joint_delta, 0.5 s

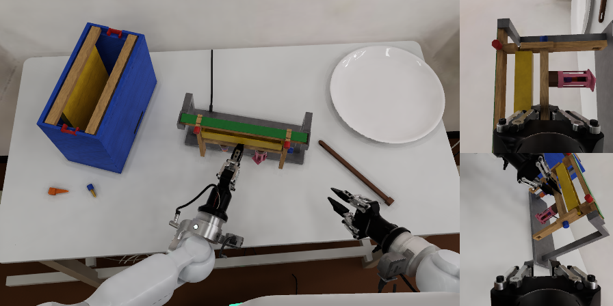R joints -77 22 0 107 -8 5 4, 423 -217 118, 72 51 -48, 64 -20 74, 26. L joints 40 -65 41 -76 45 29 -37, 550 -12 137, 92 -38 9, 9 -2 -100, 14. Camera 108 26 1081, 40 -1 -91, -2 -100 0

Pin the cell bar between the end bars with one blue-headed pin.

R515647436475258381644500 L500500500500500500500486
